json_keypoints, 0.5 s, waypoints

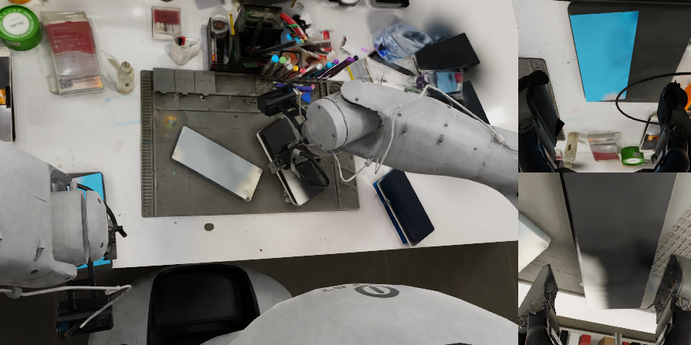R 369 -119 39, -1 1 -100, 42 -91 -1, 91. L 210 272 124, 0 0 -100, -9 100 0, 89. Camera 154 199 856, 22 -28 -93, -6 -96 28
{"right": {"points": [370.3, -120.0, 158.6, 346.3, -68.8, 39.0, 392.5, -169.9, 38.2]}, "left": {"points": [209.9, 272.6, 244.5, 205.3, 326.6, 124.4, 215.2, 218.2, 124.6]}}

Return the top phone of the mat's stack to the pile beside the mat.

{"right": {"points": [370.5, -122.1, 150.5, 354.3, -89.3, 30.8, 384.7, -153.9, 30.2]}, "left": {"points": [209.8, 272.1, 244.9, 205.7, 327.1, 124.9, 215.5, 217.7, 124.8]}}
